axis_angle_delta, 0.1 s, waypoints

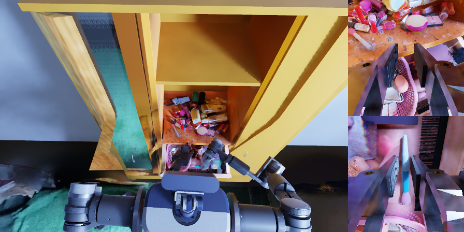R 403 -132 -121, 18 0 -98, -98 -6 -18, 17. L 446 -26 84, 77 -28 -57, -34 -94 0, 23. Camera -128 37 1254, 56 3 -83, 7 -100 1

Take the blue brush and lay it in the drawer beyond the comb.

right position: -0.2 -0.1 1.0; rotation: 0.46 -0.57 -0.68 0.4; gripper: 1.9
left position: 0.0 0.0 -0.1; rotation: 0.81 0.38 0.45 0.2; gripper: 2.4
